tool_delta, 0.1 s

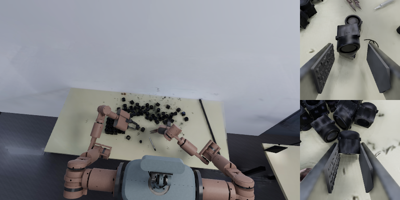R 169 1369 563, 12 82 56, 98 0 -21, 25. L -103 1355 557, 70 71 -11, -14 -1 -99, 44. Camera 1396, 1 86 51, 100 -1 0

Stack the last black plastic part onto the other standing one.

R506495470501500499494 L500499473501500500501
